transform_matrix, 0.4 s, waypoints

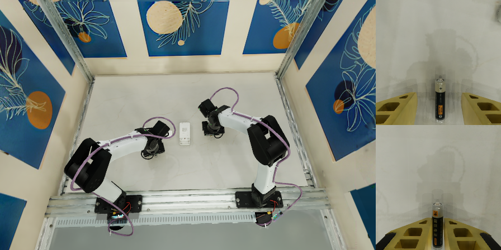R 330 -122 32, 23 2 -97, 4 -100 -1, 9. L 243 164 23, 26 6 -96, 25 -97 1, 39. Camera -176 3 956, 51 -1 -86, -3 -100 -1
right matrix: 0.972 0.040 0.232 0.330 0.036 -0.999 0.020 -0.122 0.233 -0.011 -0.973 0.032; gripper: 0.009
left matrix: 0.934 0.249 0.258 0.243 0.241 -0.969 0.060 0.164 0.265 0.007 -0.964 0.023; gripper: 0.039

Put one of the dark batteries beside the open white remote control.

right matrix: 0.969 -0.014 0.246 0.332 -0.012 -1.000 -0.009 -0.129 0.246 0.006 -0.969 0.015; gripper: 0.004
left matrix: 0.940 0.240 0.242 0.240 0.228 -0.971 0.075 0.163 0.253 -0.015 -0.967 0.014; gripper: 0.038
